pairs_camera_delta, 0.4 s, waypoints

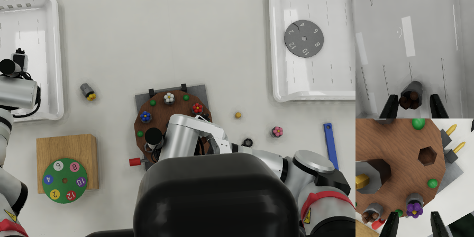R 2 100 1069, 0 18 98, 81 58 -11, 43. L -441 -67 1161, -23 -4 97, 97 7 23, 41. Camera 1181, 0 -19 -98

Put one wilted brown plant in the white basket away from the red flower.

R: position x=-1 y=+3 z=+17 grip=+1 | L: position x=+3 y=-2 z=-23 rotation rx=+0.0 ry=+0.1 rz=-0.1 grip=+1
